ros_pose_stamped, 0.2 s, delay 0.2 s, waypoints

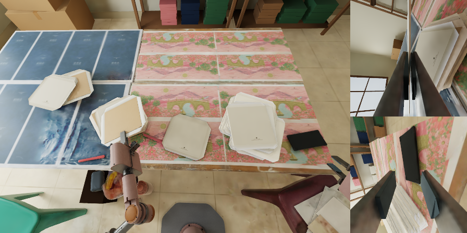R 442 -521 104, 79 -3 -61, -61 1 -79, 32. L 523 330 161, 92 33 -21, -11 -31 -94, 2. Camera 318 93 757, 44 4 -90, 3 -100 -3
right_pose: {position: {x: 0.4418, y: -0.5205, z: 0.1044}, orientation: {x: -0.627, y: 0.643, z: -0.321, w: 0.302}}
right_gripper: {position: 0.0319}
left_pose: {position: {x: 0.5227, y: 0.3298, z: 0.1614}, orientation: {x: -0.690, y: 0.361, z: -0.423, w: 0.463}}
left_gripper: {position: 0.0020}

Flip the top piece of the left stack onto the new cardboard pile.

right_pose: {position: {x: 0.4422, y: -0.5215, z: 0.1048}, orientation: {x: -0.627, y: 0.643, z: -0.319, w: 0.303}}
right_gripper: {position: 0.0325}
left_pose: {position: {x: 0.5152, y: 0.2395, z: 0.2014}, orientation: {x: -0.759, y: 0.162, z: -0.598, w: 0.197}}
left_gripper: {position: 0.0000}
